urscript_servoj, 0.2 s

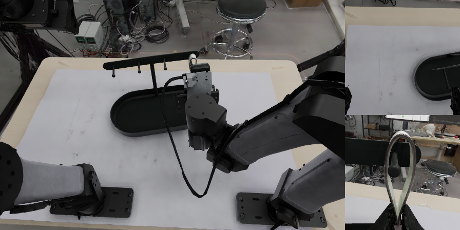R joints 58 93 20 66 52 2, 294 -16 146, 99 10 -7, 10 -99 8, 10. L joints 13 76 98 -83 6 11, 274 275 309, 49 1 -87, 0 -100 -1, 94. Camera -78 11 561, 52 5 -85, 5 -100 -3
servoj([1.0150, 1.6215, 0.3475, 1.1504, 0.9033, 0.0263]) # right
rq_move(229) # right
servoj([0.2250, 1.3258, 1.7114, -1.4524, 0.1073, 0.1872]) # left
rq_move(0) # left

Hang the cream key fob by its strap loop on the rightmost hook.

servoj([0.9867, 1.6699, 0.3594, 1.2056, 0.8506, 0.0010]) # right
rq_move(255) # right
